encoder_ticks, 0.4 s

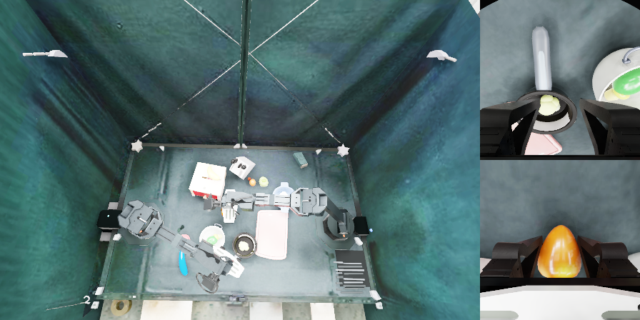R joints -9 36 -19 0 74 -6, 55 41 29, 0 0 -100, -100 0 0, 46. L joints -26 20 -5 15 75 93, -154 38 93, 21 -13 -97, 54 84 1, 45. Camera -239 21 1207, 43 -1 -90, 3 -100 3
1951,2457,1828,2047,2886,1978,46,1750,2274,1986,2215,2905,3101,45

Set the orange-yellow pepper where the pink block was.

1950,2469,1828,2049,2887,1974,22,1742,2310,1947,2233,2903,3090,44
